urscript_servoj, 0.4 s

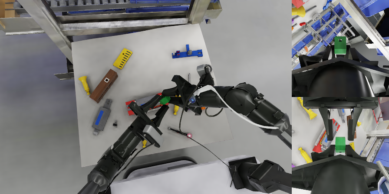R joints 28 86 -70 36 43 57, 308 -25 173, 33 64 -70, 58 44 68, 24. L joints -38 87 -30 16 -50 33, 291 6 167, 63 -78 -3, 58 44 68, 37. Camera 161 84 750, 27 -6 -96, -19 -98 1
servoj([0.4808, 1.5074, -1.2167, 0.6199, 0.7526, 0.9865]) # right
rq_move(184) # right
servoj([-0.6701, 1.5099, -0.5283, 0.2865, -0.8796, 0.5758]) # left
rq_move(145) # left

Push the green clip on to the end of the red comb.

rq_move(255) # right
servoj([-0.6729, 1.5182, -0.5416, 0.2854, -0.8684, 0.5732]) # left
rq_move(148) # left
